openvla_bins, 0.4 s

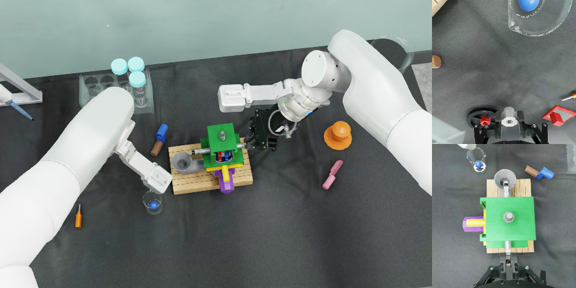R 70 -4 1073, -48 44 76, -15 -89 43, 7. L -249 43 1137, -24 30 92, -48 79 -38, 23. Camera 1083, 0 -44 -90

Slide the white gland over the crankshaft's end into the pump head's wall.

128 128 128 128 128 128 0 128 127 123 128 128 128 0
